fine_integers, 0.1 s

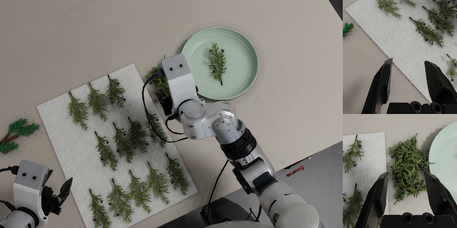R 384 -61 94, 73 3 -68, 1 -100 -3, 47. L 283 231 88, 55 -49 -67, -66 -75 1, 42. Camera 89 54 926, 27 -11 -96, -36 -93 0
38441,-6081,9358,-28549,91,-12374,4679,28303,23051,8775,24638,-9301,10866,4159

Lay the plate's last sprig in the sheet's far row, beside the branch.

39944,-9831,9572,-28508,1021,-12351,4742,28291,23038,8759,24625,-9273,10878,4258
